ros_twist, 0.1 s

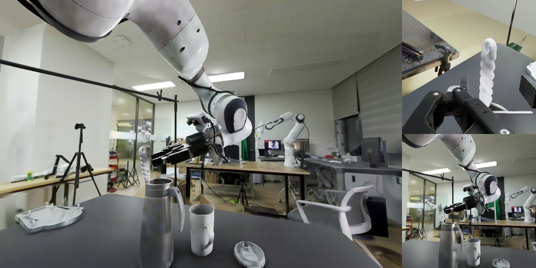R 517 25 298, -64 69 -33, 69 71 14, 66. Camera 190 -279 344, 91 42 8, 42 -91 1

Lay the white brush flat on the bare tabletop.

twist: {linear: {x: -0.019, y: 0.017, z: -0.010}, angular: {x: 0.00, y: 0.00, z: 0.00}}
gripper: {position: 0.067}
